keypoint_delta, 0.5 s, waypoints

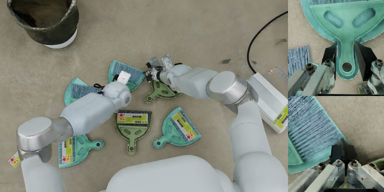R 2 1461 490, -46 82 34, 83 26 49, 0. L -118 1434 397, -8 94 33, 89 21 -39, 24. Camera 1473, 0 97 25, 100 0 0

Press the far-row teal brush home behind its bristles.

L507506549498496500542510481
